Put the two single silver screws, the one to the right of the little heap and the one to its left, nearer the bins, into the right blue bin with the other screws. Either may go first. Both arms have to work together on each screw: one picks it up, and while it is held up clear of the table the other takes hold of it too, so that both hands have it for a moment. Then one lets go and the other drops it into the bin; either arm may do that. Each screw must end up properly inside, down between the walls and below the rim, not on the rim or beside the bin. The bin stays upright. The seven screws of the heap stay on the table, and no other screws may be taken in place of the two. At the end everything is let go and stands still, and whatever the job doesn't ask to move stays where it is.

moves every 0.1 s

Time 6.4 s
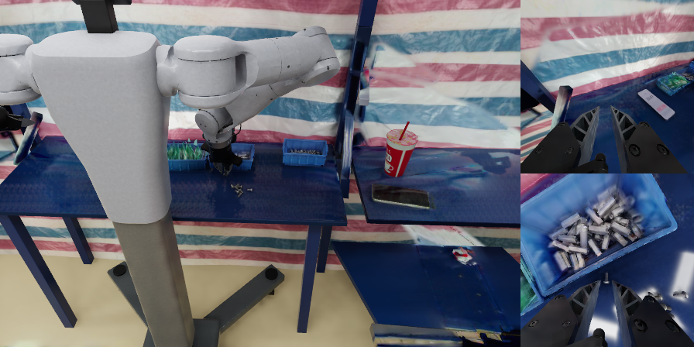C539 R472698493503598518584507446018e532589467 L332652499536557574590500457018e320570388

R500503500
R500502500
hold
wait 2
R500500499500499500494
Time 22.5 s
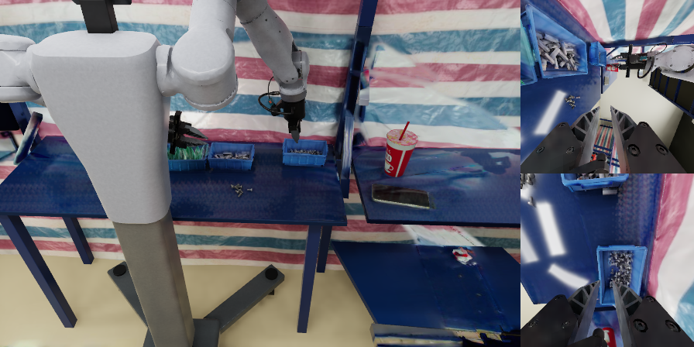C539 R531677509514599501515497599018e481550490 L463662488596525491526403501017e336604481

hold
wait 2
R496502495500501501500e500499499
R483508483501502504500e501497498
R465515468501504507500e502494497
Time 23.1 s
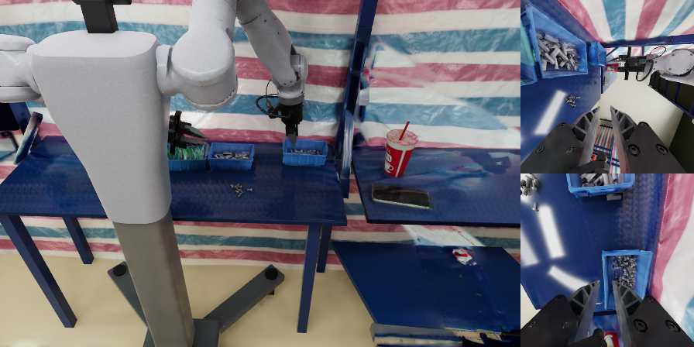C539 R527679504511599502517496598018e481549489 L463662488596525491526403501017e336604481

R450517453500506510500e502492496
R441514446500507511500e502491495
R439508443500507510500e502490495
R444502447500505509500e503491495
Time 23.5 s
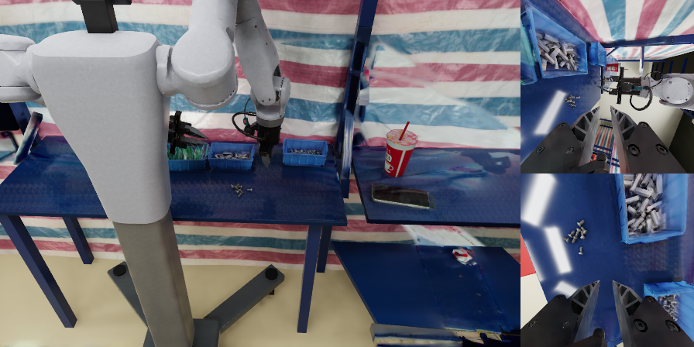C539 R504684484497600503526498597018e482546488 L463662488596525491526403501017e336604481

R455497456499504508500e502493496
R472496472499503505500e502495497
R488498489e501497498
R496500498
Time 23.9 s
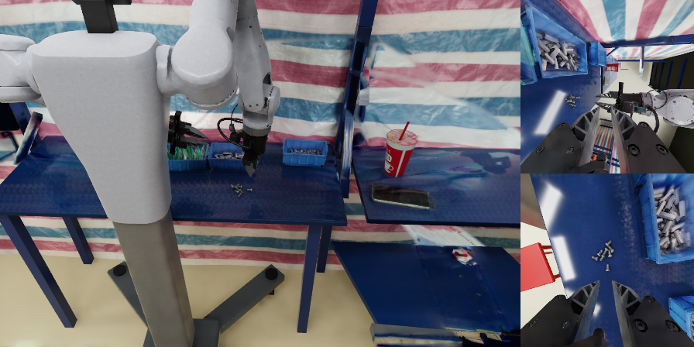C539 R494683474491600502529500596018e482545487 L463662488596525491526403501017e336604481

hold
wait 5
R500509501e502510505
R500531503500498500500e506532515
R500550501e510551520
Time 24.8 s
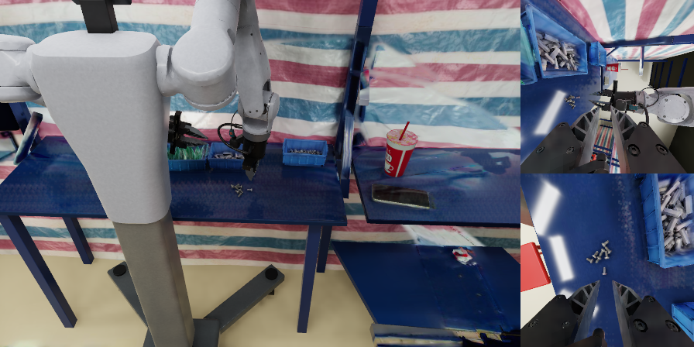C539 R494691476492600504528499596018e484550490 L463662488596525491526403501017e336604481

R499544495e510546515
R499522493e505523506
R499506497
hold
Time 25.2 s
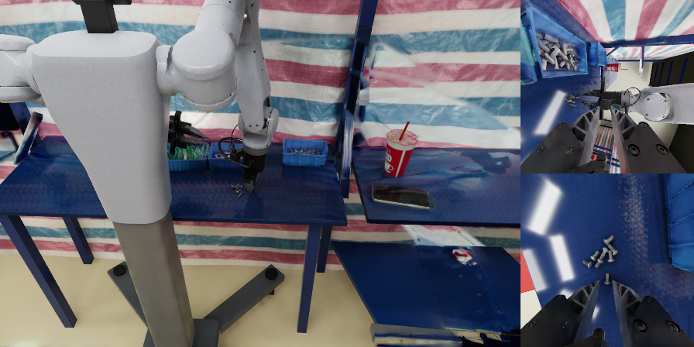C539 R494699474491600502527500596018e486560493 L463662488596525491526403501017e336604482

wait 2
R501500501500500500494
R501500501500500500494
R500500500500500500491
R500500499500500500493
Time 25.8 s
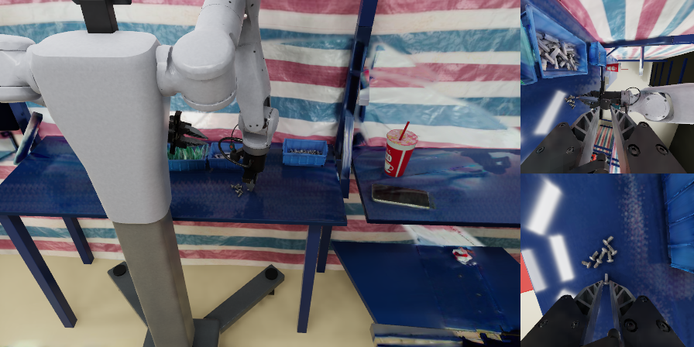C539 R494699474491600502527500596009e486560493 L463662488596525491526403501017e336604482

R500500499500500500495
R500500499500500500495
R500500499500500500495
R500500499500500500504
hold
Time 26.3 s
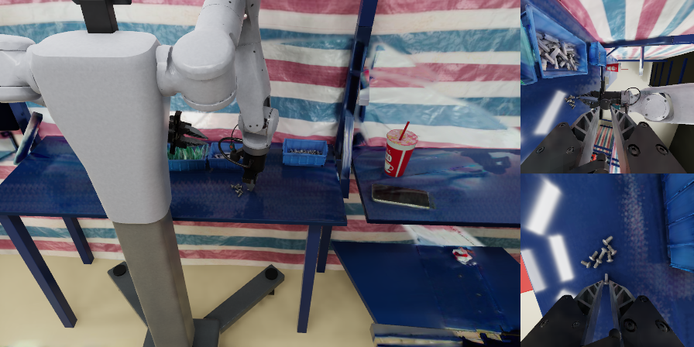C539 R494699475491600503527500596009e486560493 L463662488596525491526403501017e336604482

hold
hold
R494494504500499503500e498494499
R477477516502498510500e495477494
R460455530504495517500e492457486
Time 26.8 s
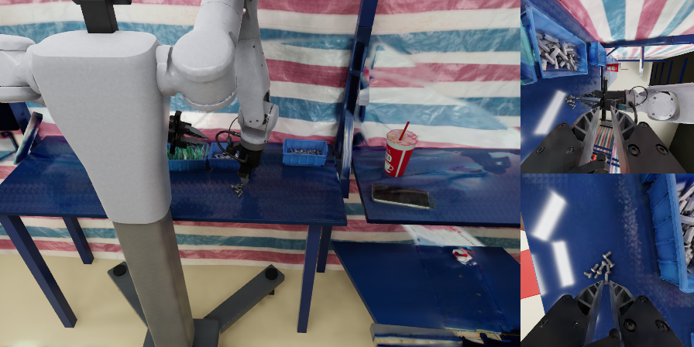C539 R486693478480598503525502597009e484554491 L463662488596525491526403501017e336604482

R452437534505492522500e490445477
R454428529506490522500e489444471
R464434519506490517500e490452471
R479456510505492510500e493469478
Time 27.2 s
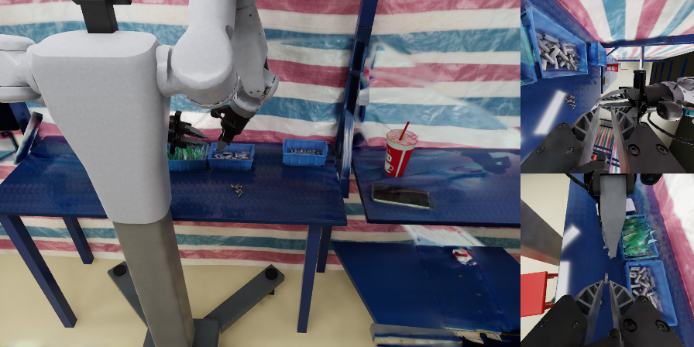C539 R469669486454589504513502599009e481537482 L463662488596525491526403501017e336604482

R493481505502496503500e496487490
R500496501
hold
hold
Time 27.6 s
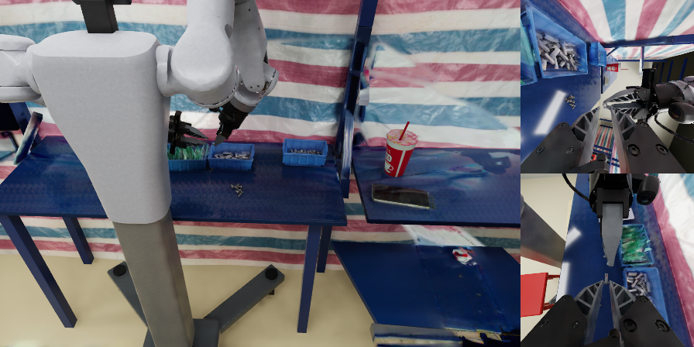C539 R467665487451587504510501600009e480533480 L463662488596525491526403501017e336604482

hold
L501500500
L503501500
L504501500
L504501499
L504501499
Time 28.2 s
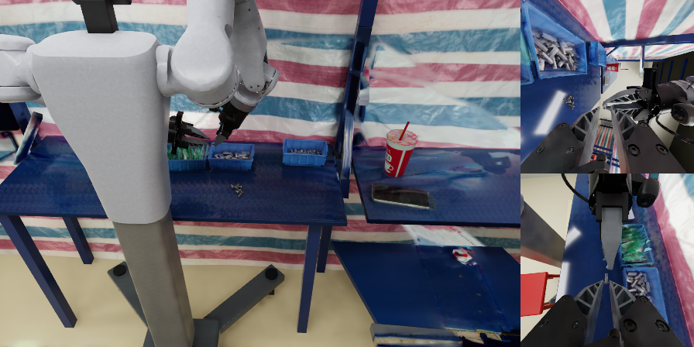C539 R467665487451587504510500600009e480533480 L464663488596526491526403501017e337604482

L502501499
L502501500
L503501500
L504501500
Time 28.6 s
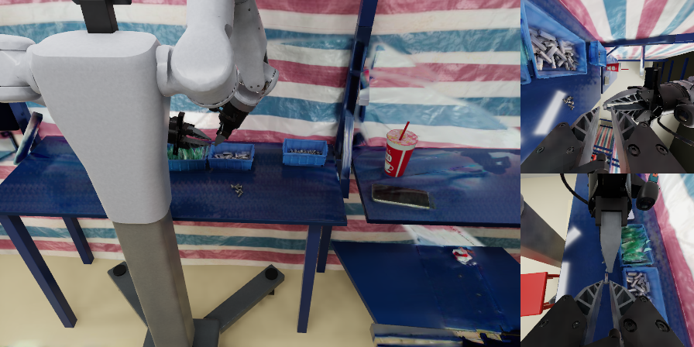C539 R467665487451587504510500600009e480533480 L465663487596526490526403501017e338605482

L504501500
L504501500
L503500500
L501500500500500500494
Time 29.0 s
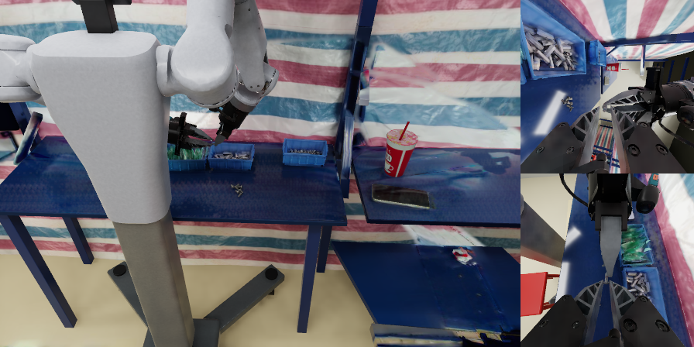C539 R467665487451587504510500600009e480533480 L466663487596526490526403501016e339605483

L500500500500500500494
L500500500500500500492
L500500500500500500493
L500500500500500500495
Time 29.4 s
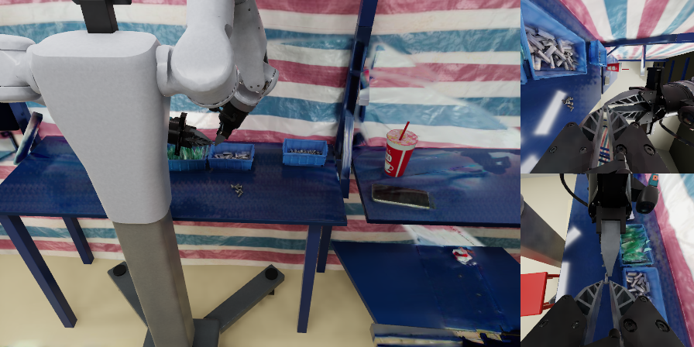C539 R467665487451587504510500600009e480533480 L466664487596526490526403501004e339605483

hold
hold
hold
L501499500500500500504
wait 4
L500499500500500500515
L500499500500500500515
L500500500500500500509
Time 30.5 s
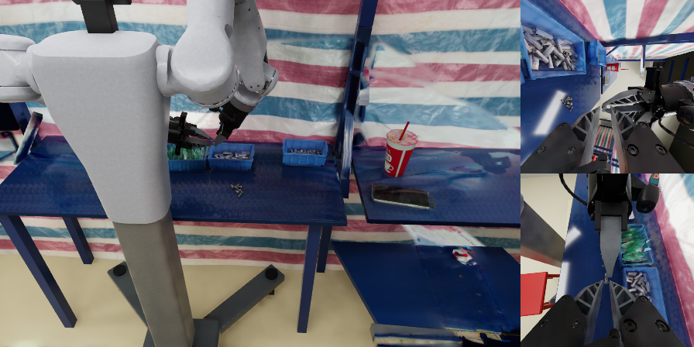C539 R467665487451587504510500600009e480533480 L467663487596526490526403501016e339605483

hold
hold
L499502501
L499502501
L499502500
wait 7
R507503504500500498500e501502502
R526513514500500492500e502508506
R553524526500500484500e503516512
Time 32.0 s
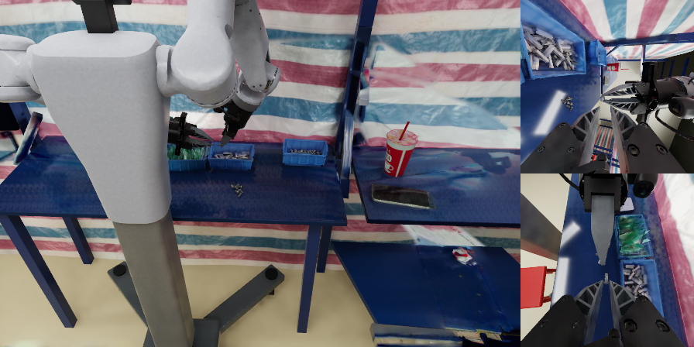C539 R472667489456590504509500600009e480534481 L467663487596526490526403501017e339605483

R575529535500501479500e503523516
R589529539499501475500e504528518
R595524539499501473500e504530517
R591517537499501473500e503530515
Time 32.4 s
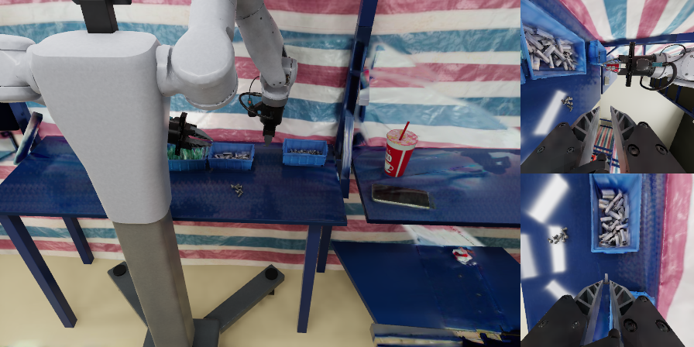C539 R511678506495600502509498600009e481546488 L466663487596526490526403501017e339605483

R580509531499501476500e503528513
R561504525499501482500e503523509
R538501515499501489500e502515506
R515501506500501496500e501507502
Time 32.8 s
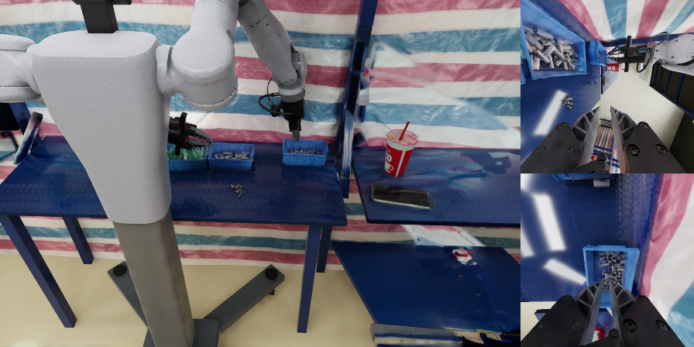C539 R532680514517599500510498599009e482554491 L466663487596526490526403501017e339605483

R504500501
hold
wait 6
R500512501e502509503
R499534501e506526508
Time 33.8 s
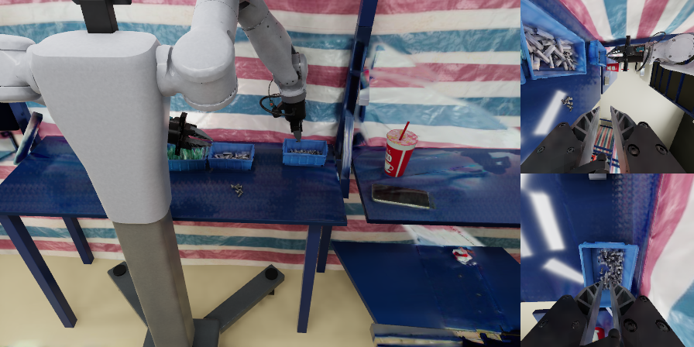C539 R534683515518598501511497599009e483556492 L466663487596526490526403501017e339605483

R496541498e507532508
R496525495e504518504
R498508498
hold
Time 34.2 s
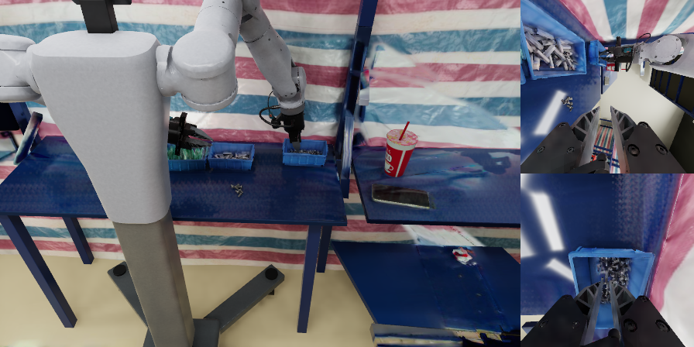C539 R533691514517598500511498599009e484563494 L466663487596526490526403501017e339605483

R498501500
R498501500
R498501500
R498501500
R498501500
R498501500
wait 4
R500500499500499500514
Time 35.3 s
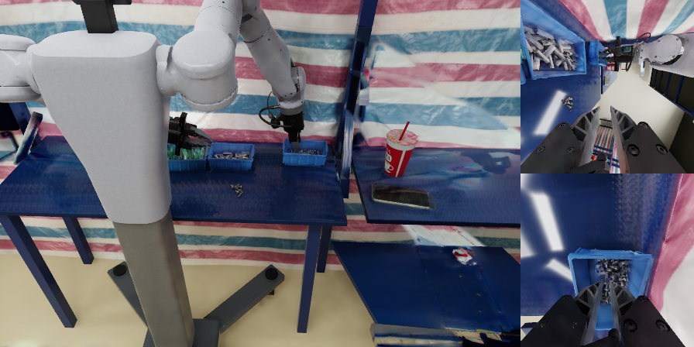C539 R533691515517599500511498599009e484563494 L466663487596526490526403501017e339605483

R500500499500499500509
R500499499500500500505
hold
hold
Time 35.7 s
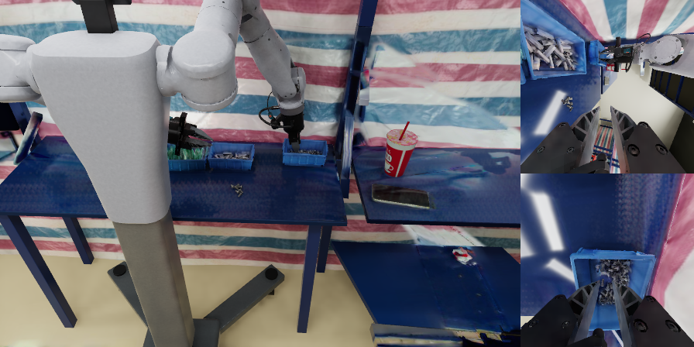C539 R533691514517599501510498599018e483561494 L466663487596526490526403501017e339605483

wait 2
R499487499e494491498
R498460493499499500500e481471493
R498439487e471456487
R500445489501501499500e474462486
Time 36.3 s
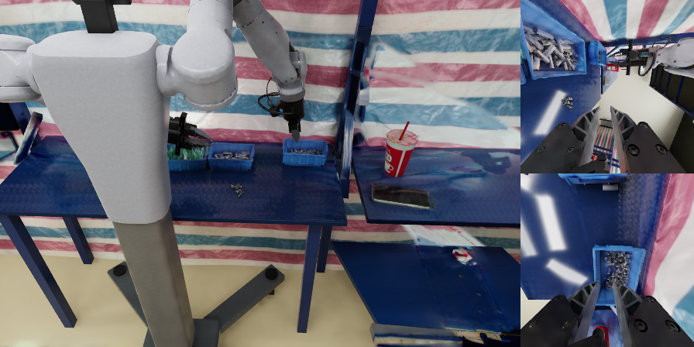C539 R532675510516599500510499600018e478552491 L466663487596526490526403501017e339605483

R501472495e487481492
R500492500
hold
hold
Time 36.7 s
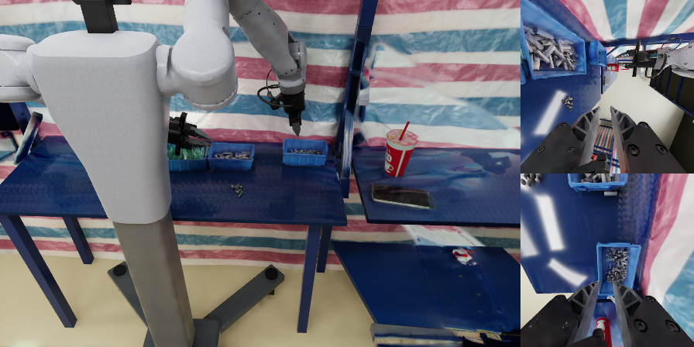C539 R532671510517599500510498599018e475548490 L466663487596526490526403501017e339605483

hold
hold
hold
hold
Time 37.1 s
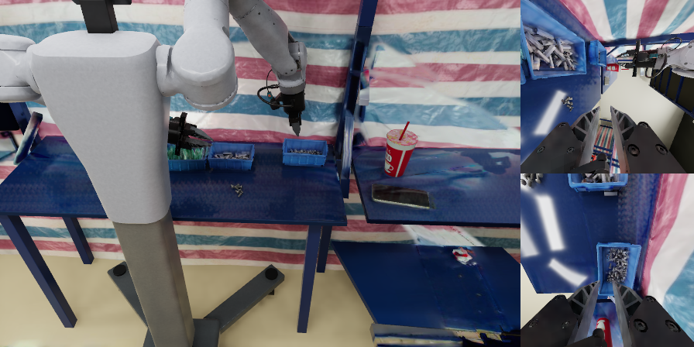C539 R532671510517599500510498599018e475548490 L466663487596526490526403501017e339605483

hold
hold
hold
hold
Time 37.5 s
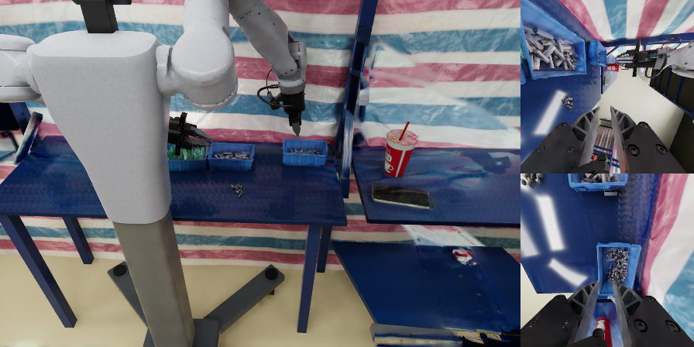C539 R532671510517599500510498599018e475548490 L466663487596526490526403501017e339605483

hold
hold
hold
hold
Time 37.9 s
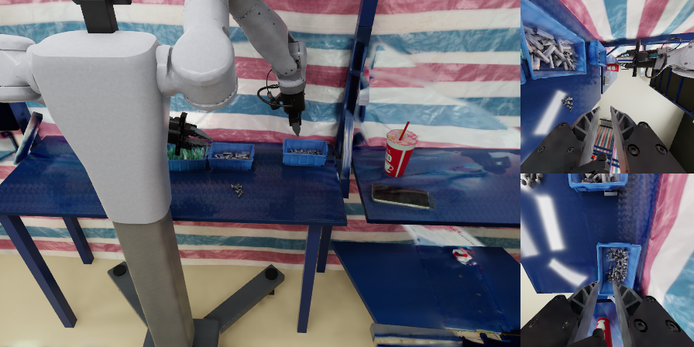C539 R532671510517599500510498599018e475548490 L466663487596526490526403501017e339605483

done
